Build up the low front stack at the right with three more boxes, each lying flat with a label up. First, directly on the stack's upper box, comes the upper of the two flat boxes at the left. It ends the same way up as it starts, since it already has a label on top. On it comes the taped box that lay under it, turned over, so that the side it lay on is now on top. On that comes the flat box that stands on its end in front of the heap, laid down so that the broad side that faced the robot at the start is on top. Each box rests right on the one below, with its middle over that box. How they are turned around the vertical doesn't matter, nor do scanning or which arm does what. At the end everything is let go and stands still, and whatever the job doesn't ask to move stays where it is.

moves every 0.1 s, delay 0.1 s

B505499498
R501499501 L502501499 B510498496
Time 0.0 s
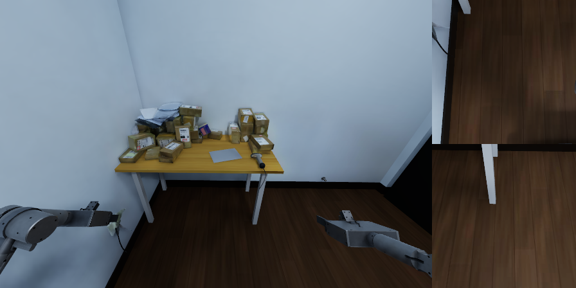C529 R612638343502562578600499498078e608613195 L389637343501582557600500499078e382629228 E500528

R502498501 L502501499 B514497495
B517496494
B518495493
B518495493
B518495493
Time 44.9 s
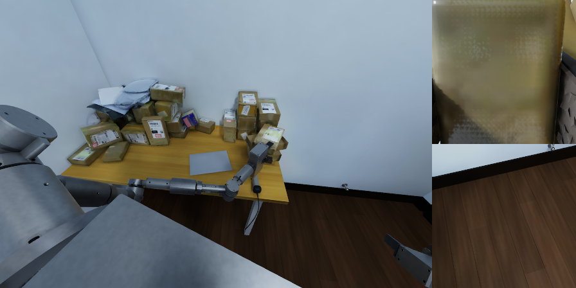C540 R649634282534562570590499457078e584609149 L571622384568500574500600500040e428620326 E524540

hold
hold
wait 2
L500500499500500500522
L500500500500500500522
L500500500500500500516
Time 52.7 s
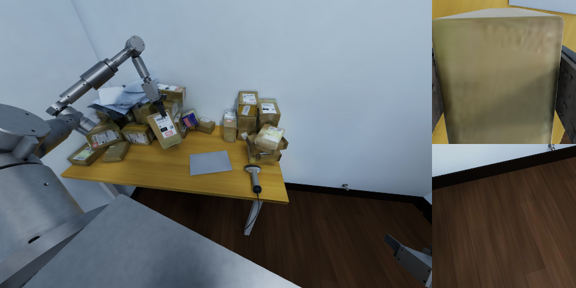C540 R649634282534562570590499457078e584609149 L438597422534593483525474407048e371563362 E524540

L549487486482479477490
L550489487482479477490
L551493488482479478490
L552496489482478478490
L553501489482478477490e507555469
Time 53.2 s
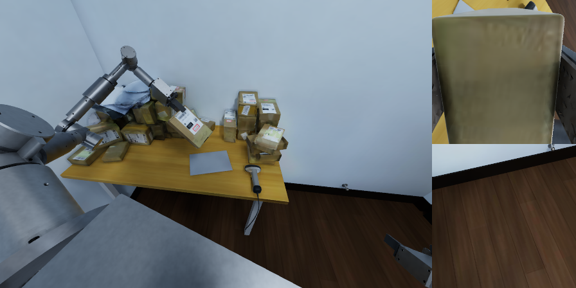C540 R649634282534562570590499457078e584609149 L465591415575562479538433437048e372579355 E524540

L554504490482479477490e512558463
L556507491482479477490
L556510491482478478490
L556511492483480480490
L557511492485483481490
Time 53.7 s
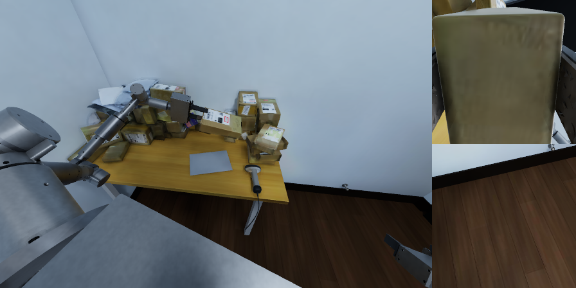C540 R649634282534562570590499457078e584609149 L495594411598522501522405477048e379606336 E524540

L559509492487486484490
L560508493489488487490
L562506494493492491490e544520485
L564506494496496495490e545513496
L564504495498498498490
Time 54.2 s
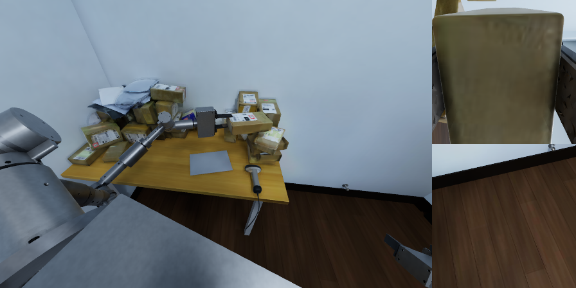C540 R649634282534562570590499457078e584609149 L526599407598502521502400499048e398621322 E524540

L563504495
L550508497
L538512498
L523510499
L513506499
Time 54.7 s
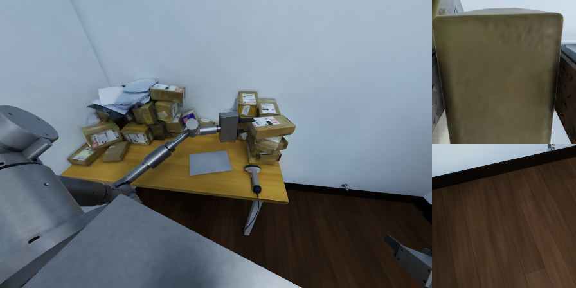C540 R649634282534562570590499457078e584609149 L552604405598501522501400500048e415622325 E524540

L505503500
hold
hold
hold
L500501500
L501504500
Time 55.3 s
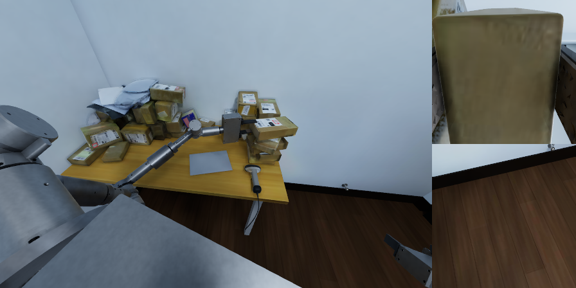C540 R649634282534562570590499457078e584609149 L554606405598501521501400500048e417622325 E524540

L501510500
L500514501
L500512500
L500508500
L500505500
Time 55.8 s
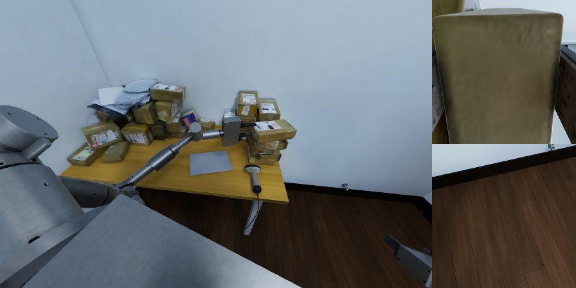C540 R649634282534562570590499457078e584609149 L554611405598501522501400500048e418623323 E524540

L500503500
hold
hold
hold
hold
L500500500500500499522
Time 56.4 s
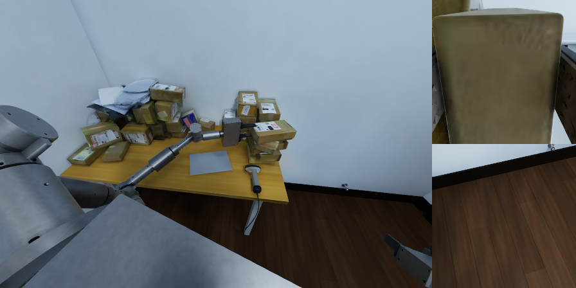C540 R649634282534562570590499457078e584609149 L554611405598500522501400500048e418623323 E524540

L500500500500500499522
L500500500500500500516
hold
hold
hold
